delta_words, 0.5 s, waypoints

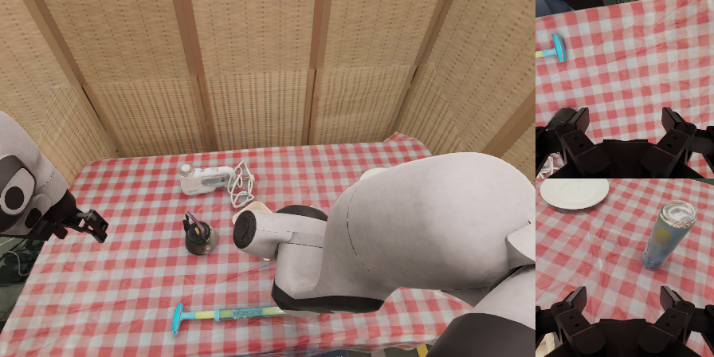R 157 709 352, 61 76 25, 43 -5 -90, 85. L -409 582 324, 0 100 0, -99 0 10, 85. Camera 834, 0 76 65, 100 0 0

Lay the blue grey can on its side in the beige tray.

R right 72 up 15 near 42 tipaway 10 cw 6 tipright 17 open 1 L right 0 close 1
